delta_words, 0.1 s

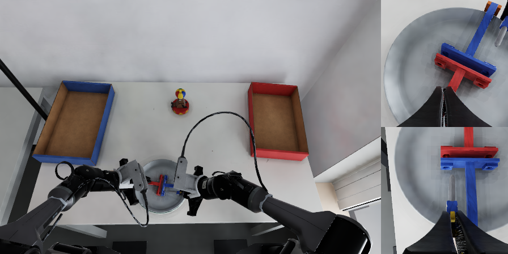R 7 775 188, -48 87 7, 16 1 99, 9. L -120 778 226, 62 75 23, 35 -1 -94, 5. Camera 850, 3 87 48, 100 -3 0

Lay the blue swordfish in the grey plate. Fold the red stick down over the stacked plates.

R left 4 up 9 away 9 tipaway 2 cw 1 tipleft 2 close 9 L left 6 down 8 tipleft 2 open 1
